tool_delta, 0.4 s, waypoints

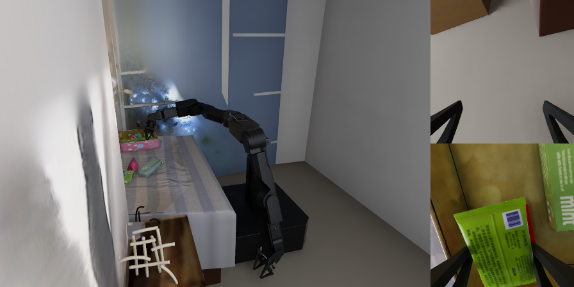R -515 724 1939, -24 95 -22, -13 19 97, 67. L 252 1288 1201, -71 58 -40, -25 32 91, 99. Base. Camera 796, 0 37 93, 100 0 0

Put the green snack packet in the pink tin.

R498499511500500499460 L500500500 B500500500
